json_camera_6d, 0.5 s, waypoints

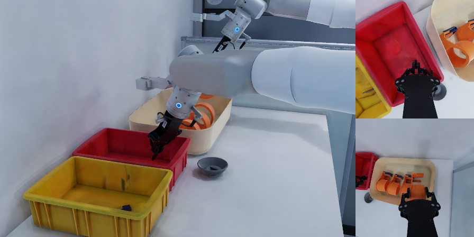R 83 -149 1235, -56 79 25, 15 -20 97, 53. L -50 73 942, -36 68 63, 70 -25 67, 8. Camera 453, 0 -94 -35
{"right": {"position": [0.083, -0.149, 1.235], "rotation": [-0.815, -0.579, 0.003, 0.147, -0.202, 0.968], "gripper": 0.053}, "left": {"position": [-0.050, 0.073, 0.942], "rotation": [-0.616, -0.685, 0.389, 0.700, -0.249, 0.669], "gripper": 0.008}}

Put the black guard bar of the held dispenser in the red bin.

{"right": {"position": [0.064, -0.097, 1.269], "rotation": [-0.835, -0.536, 0.123, 0.284, -0.229, 0.931], "gripper": 0.012}, "left": {"position": [-0.051, 0.079, 0.942], "rotation": [-0.617, -0.684, 0.390, 0.699, -0.247, 0.672], "gripper": 0.000}}
